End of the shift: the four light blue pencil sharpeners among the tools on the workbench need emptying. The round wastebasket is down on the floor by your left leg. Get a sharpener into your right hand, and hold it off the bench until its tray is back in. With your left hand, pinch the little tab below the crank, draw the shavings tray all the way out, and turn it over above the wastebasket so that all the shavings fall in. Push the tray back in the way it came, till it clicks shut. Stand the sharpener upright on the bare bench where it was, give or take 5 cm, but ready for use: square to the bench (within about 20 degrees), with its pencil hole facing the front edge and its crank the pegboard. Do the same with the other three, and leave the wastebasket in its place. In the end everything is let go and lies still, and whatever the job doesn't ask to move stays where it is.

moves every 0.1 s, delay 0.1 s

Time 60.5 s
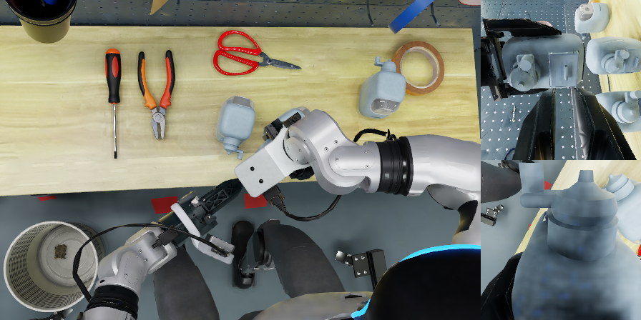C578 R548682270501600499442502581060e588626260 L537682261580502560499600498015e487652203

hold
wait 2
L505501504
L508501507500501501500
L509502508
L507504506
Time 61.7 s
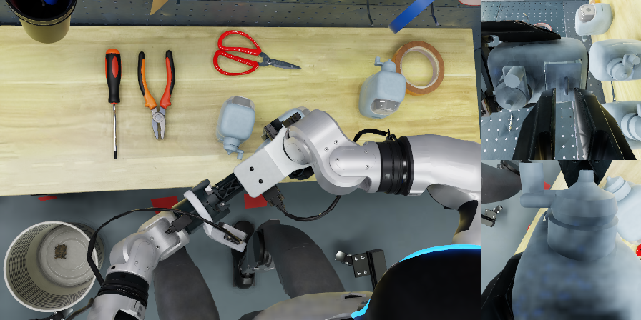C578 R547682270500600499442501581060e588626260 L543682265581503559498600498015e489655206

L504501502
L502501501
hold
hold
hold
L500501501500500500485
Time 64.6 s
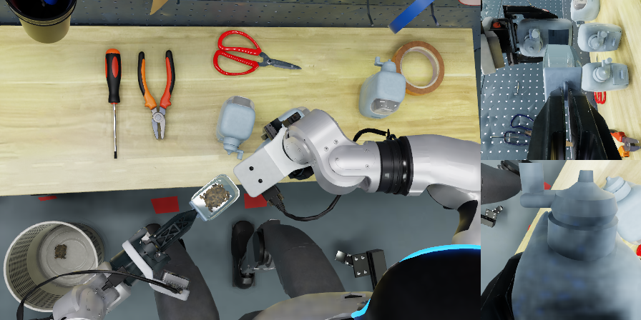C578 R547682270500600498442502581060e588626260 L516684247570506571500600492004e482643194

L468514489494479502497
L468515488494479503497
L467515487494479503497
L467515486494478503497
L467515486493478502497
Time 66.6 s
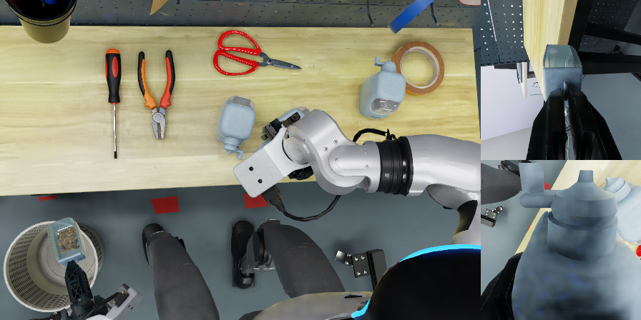C578 R547682270500600498442502581060e588626260 L469709230464539585520592466004e497648182

L487505488496493502497
L487505488495493501497
L488505488495494501497
L489504488496494501497
L489504489496494502497
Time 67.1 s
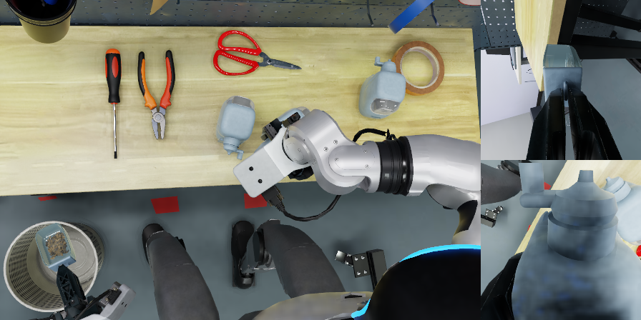C578 R547682270500600498442502581060e588626260 L465711228457542580522591465004e498649183

L489504488496493502497
L491503490497495501497
L494501490509488483497
L496501491520480464497
L496499492528473452497
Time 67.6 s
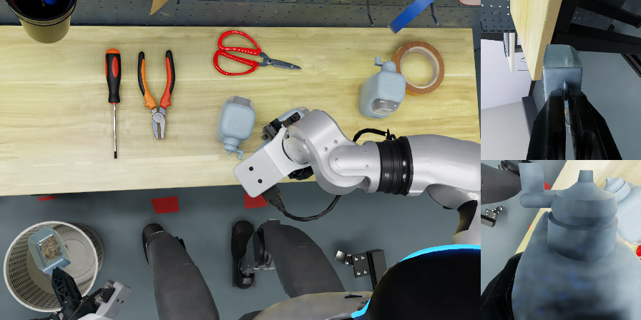C578 R547682270500600498442502581060e588626260 L464713227454544577544587477004e499651186

L495497492531471449497
L494495491532470450497
L494494487531469450497
L492492485532468453497
L486489486532467454497
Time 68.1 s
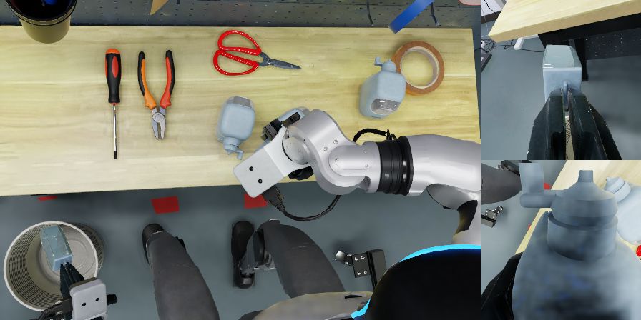C578 R547682270500600498442502581060e588626260 L464713226456546577590515542004e503657192

L488490493533469451497
L490492500534471450497
L496497500534472449497
L498499498533471448497
L498499496532471447497
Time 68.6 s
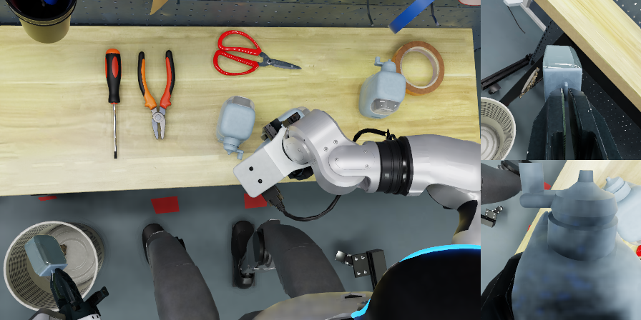C578 R547682270500600498442502581060e588626260 L461712226456543579549438561004e510655186

L499498495532471447497
L498498494520481466497
L498498494509491485497
L497500493501497497497
L497500493
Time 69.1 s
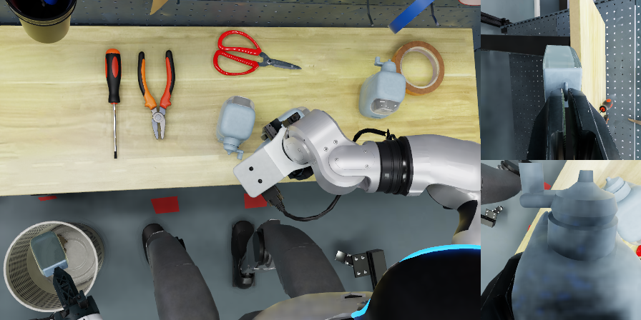C578 R547682270500600498442502581060e588626260 L462713226456542580499411546004e509655185

L496500493
L497500494
L498500494
L499500496
L499500497
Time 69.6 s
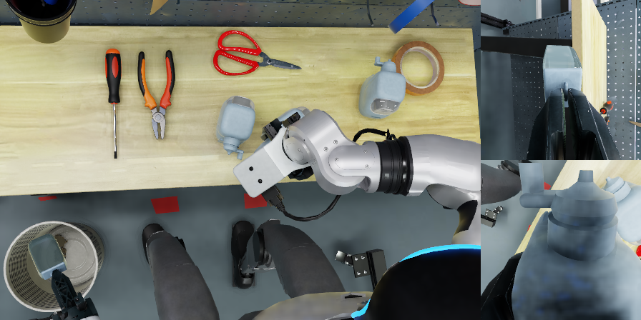C578 R547682270500600498442502581060e588626260 L461713224455542579498412547004e509654185

hold
hold
L500500499488510518497
L500500500477520536497
L501500502468529550497
L502500504467531553497
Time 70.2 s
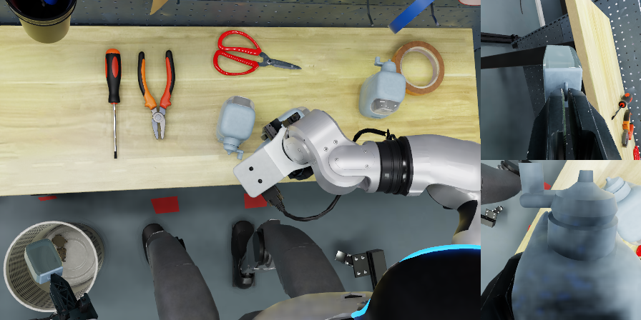C578 R547682270500600498442502581060e588626260 L459712223454544577543435563003e509655186

L503500504466532553497
L505500504466531552497
L504500504466531552497
L505499505467532552497
L508500504467532551497
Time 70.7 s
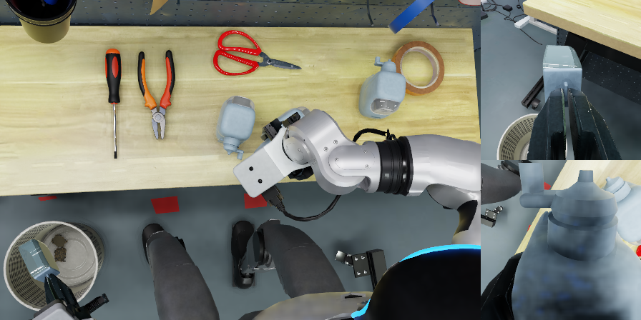C578 R547682270500600498442502581060e588626260 L457711224450545574586524544003e505655188

L513501502468532549497
L518504504468534547497
L517505504467534547497
L511503507468533550497
L506499510469532552497
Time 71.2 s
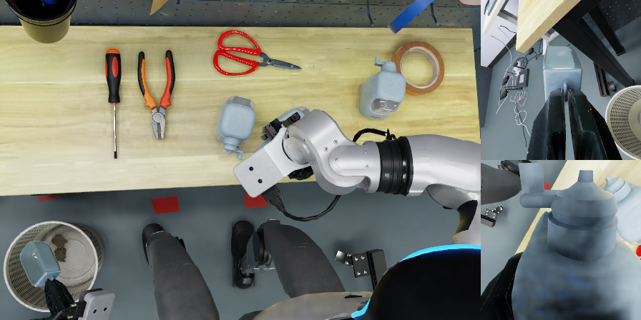C578 R547682270500600498442502581060e588626260 L461712224451545575555583486004e499651185

L516494513482529535497
L526487517496526517497
L534484520504524504497
L537483520506523500497
L538483519506524499497
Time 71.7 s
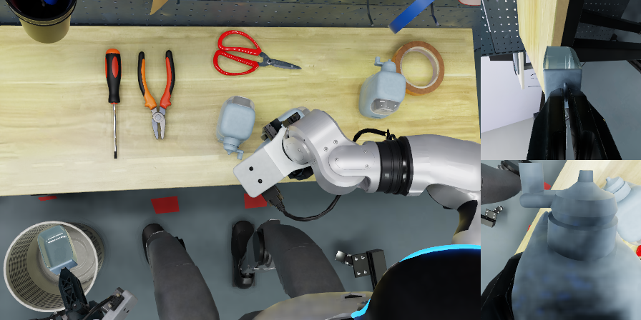C578 R547682270500600498442502581060e588626260 L472706230470539587515592464004e499647180

L538483519506524499497
L539483518506524499497
L539483517506523498497
L539483517506523498497
L539483517506523498497
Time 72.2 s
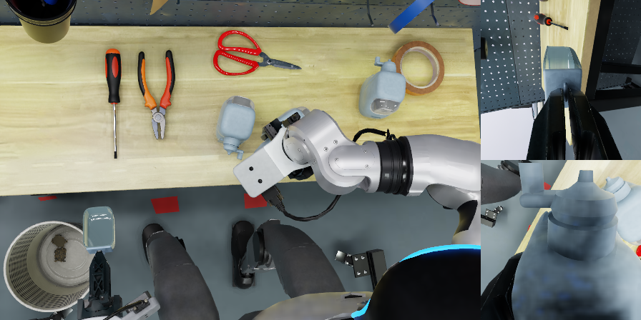C578 R547682270500600498442502581060e588626260 L487698237501532595505595468004e496643178

L540483516506523498497
L539482515505523498497
L539482514505523498497
L539483514505523498497
L539483514505523498497
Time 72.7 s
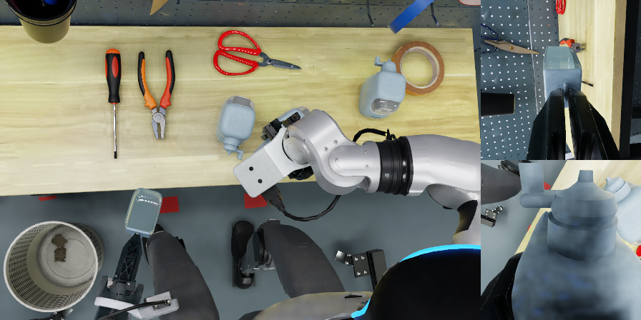C578 R547682270500600498442502581060e588626260 L500691242530525592497597475004e492641179

L539482514506523498497
L539482514506523498497
L538483514506523498497
L538483513505523499497
L535484511505521499497
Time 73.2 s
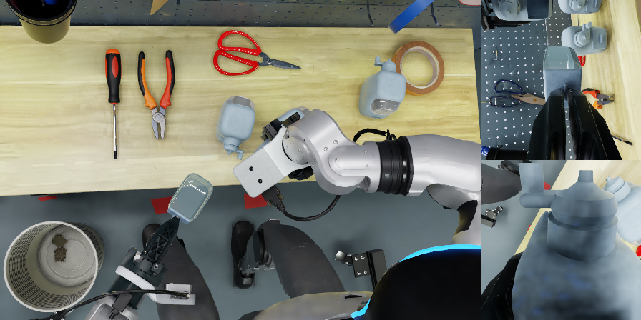C578 R547682270500600498442502581060e588626260 L515684248558517579492598485004e487641184

L526488507504515498497
L522493507502508498497
L520497508500504499497
L519497509
L516497509
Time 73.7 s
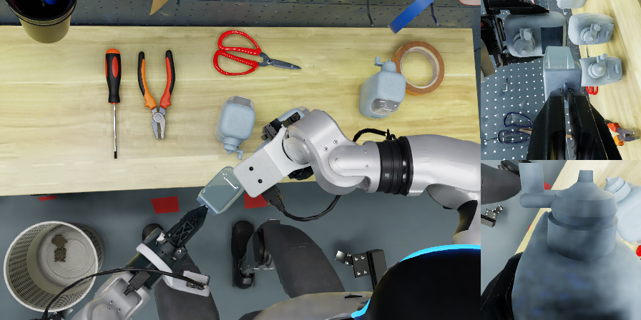C578 R547682270500600498442502581060e588626260 L524682251568516571489599488004e486643187

L511496506
L510496505
L510496505
L511496506
L512496506
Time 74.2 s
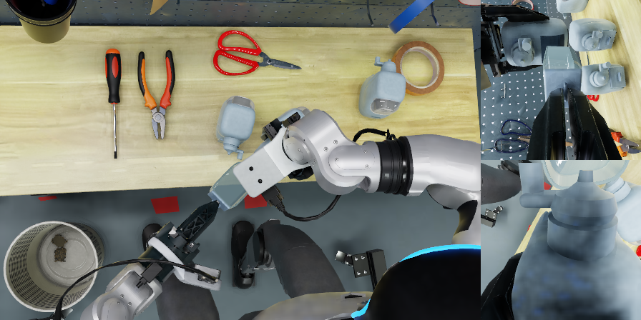C578 R547682270500600498442502581060e588626260 L528682253569517571490599487004e487645188

L512496505
L509496504
L507496503
L505496502
L505496502
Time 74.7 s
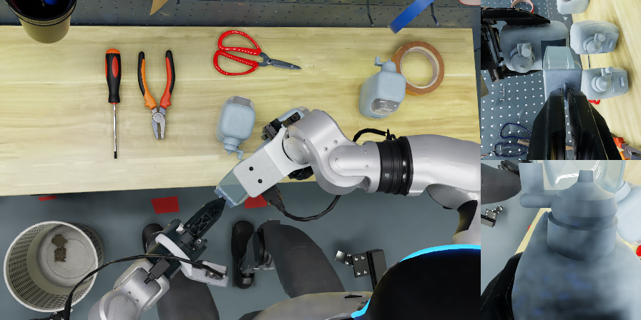C578 R547682270500600498442502581060e588626260 L530682253569517571490599487004e488646188

L504496502
L504496502
L504496501
L502497501
L501498501
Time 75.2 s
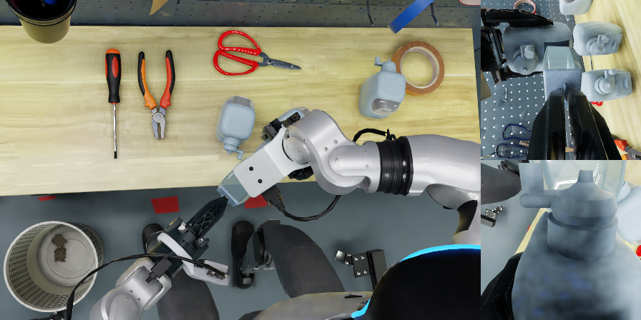C578 R547682270500600498442502581060e588626260 L531681254569515571491599488004e488646188

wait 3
L502499500
L503497500501499500497
L504497501
L504497502501499499497
L505498503502500498497
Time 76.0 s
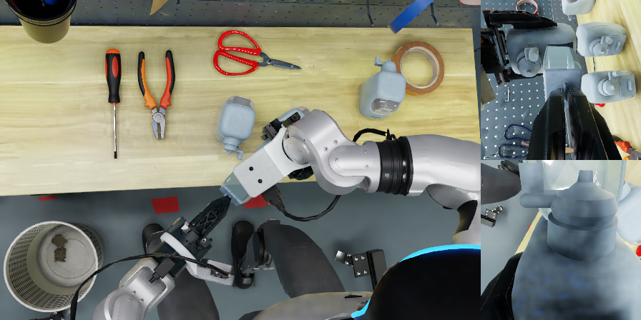C578 R547682270500600498442502582060e588626260 L532680254568514572491599488004e489647188

L506500503503500497497
L507500501504501497497
L507500498503501498497
L506499496503501498497
L505499497502502498497
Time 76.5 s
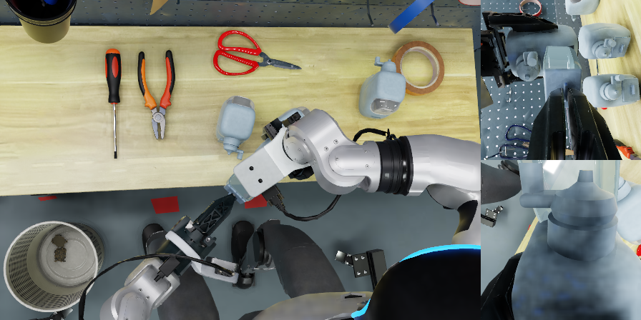C578 R547682270501600498442502581060e588626260 L533681254568510572494599492004e490648189

L504499499503504498497
L504500500503507497497
L503500502503509497497
L503501502502510496497
L504501503502509496497
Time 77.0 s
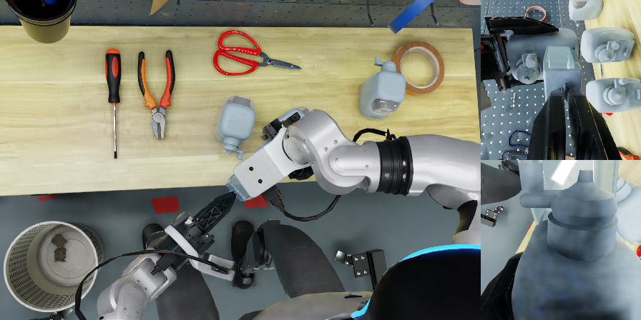C578 R547682270501600498442502581060e588626260 L534682256575506566496600496004e489650194

L504501503502508496497
L504501502502507497497
L504501503501506497497
L505501504501505497497
L506501504501505498497
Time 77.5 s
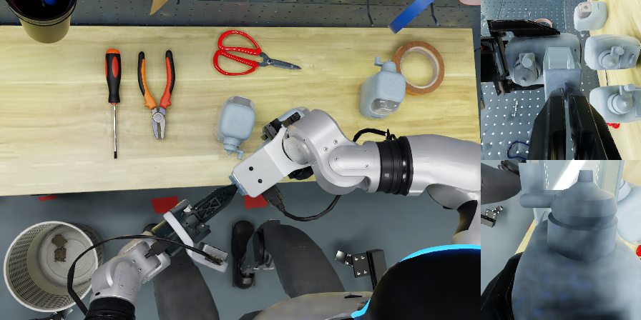C578 R547682270500600498442502581060e588626260 L535682259580501560500600499004e488652200

L504501503501504498497
L505500503501503499497
L506500504
L506500504500502499497
L507500505
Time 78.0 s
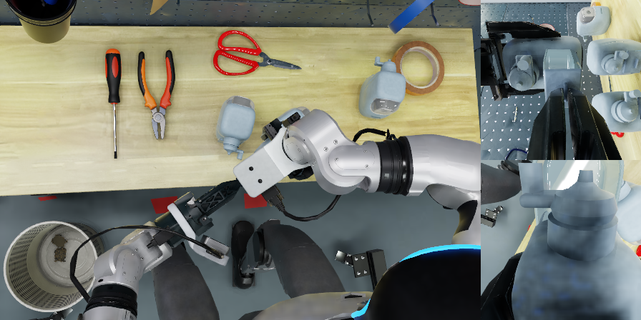C578 R547682270500600498442502581060e588626260 L537682260582500558501600499004e488654203

L507500505
L506499505
L506499505
L507499506
L507499506
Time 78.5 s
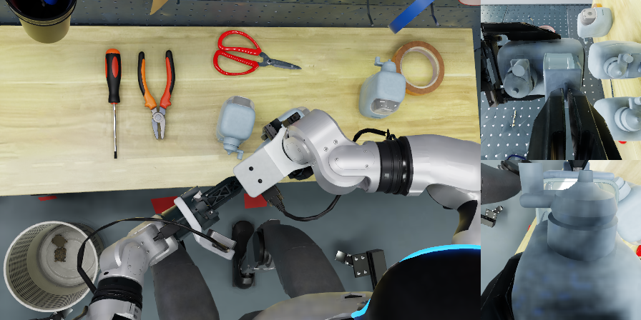C578 R547682270500600498442502581060e588626260 L540682262582499557501600500004e490655205

L506499506500502499497
L506499506
L506499505
L506498505500501499497
L507498507501502499497
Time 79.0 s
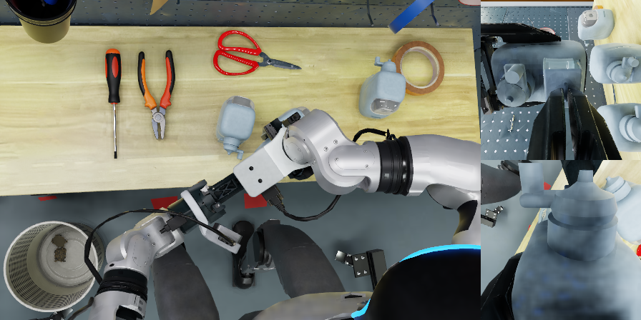C578 R547682270501600498442502582060e588626260 L542683264583499556501600500004e491656207

L506498506
L506497506
R499500498 L506497506501501498497
L506497506
R498500498 L506496506
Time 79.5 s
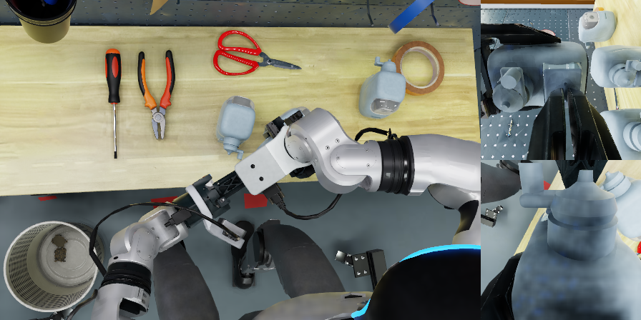C578 R548682271501600499444501583060e588626260 L544683266584498554502600499003e492657209

R497500497 L507496507
R497500497 L507496506
R497500497 L505496505
R497500497 L504496504
R497500497 L504496504
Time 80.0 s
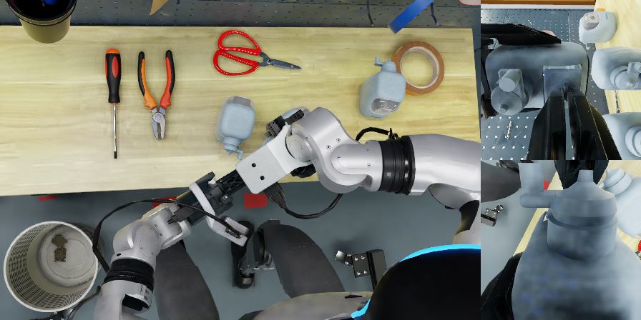C578 R549682272501600499444501583060e588626260 L545683266584499554502600499003e492657209

R497500497 L503496504
R496500497 L503496504
R496500497 L503495504
R496500497 L504495504
R496500497 L504495504
R496500496 L502496503502500499514
R496499496 L500496502502500499513
R497499497 L492496497502500499508
R497499497 L485499492
R500500499499505500490 L476499486
R505500502500513500490 L469500482
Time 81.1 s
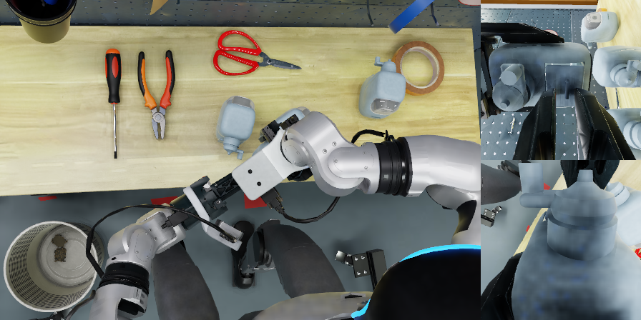C578 R546682270500600498441501581060e588626260 L540682263584496555504600500014e490655208

R506501503500513500490 L476501486
R507501502499516501490e503499500 L477501485500499502500
R509502501497519501490e505501499 L475500481500497502500
R513503498495523502490 L470500477500497503500
R515503499495524502490 L470498478501496503500
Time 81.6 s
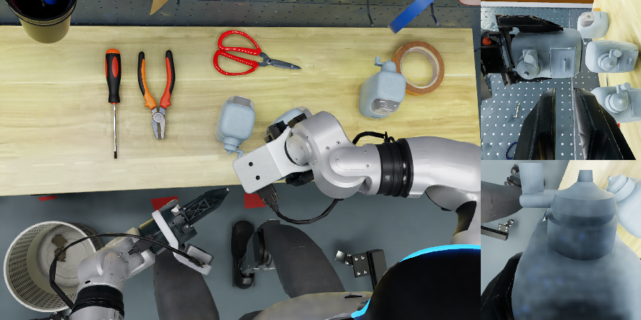C578 R548683268497600494461504592060e589628259 L528682254583498556503600498014e485650202

R518504498495524502490 L469498478500496504500
R519504497495523502490 L469499477500496504500
R522505497494523502490 L480499486501498503500
R522505497494523502490 L489501495e494493501
R523506498494523501490 L495502500e495496504
